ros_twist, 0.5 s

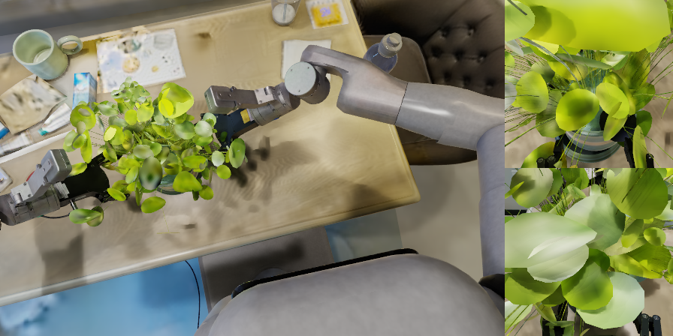R 392 75 131, -3 85 -53, 100 4 0, 70. L 369 259 134, 23 -82 -53, -96 -27 -1, 70. Camera 131 42 871, 23 -6 -97, -27 -96 0

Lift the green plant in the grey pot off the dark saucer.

right_twist: {linear: {x: -0.002, y: 0.020, z: -0.038}, angular: {x: 0.00, y: 0.00, z: 0.00}}
right_gripper: {position: 0.070}
left_twist: {linear: {x: 0.004, y: -0.020, z: -0.038}, angular: {x: 0.01, y: 0.00, z: -0.02}}
left_gripper: {position: 0.070}
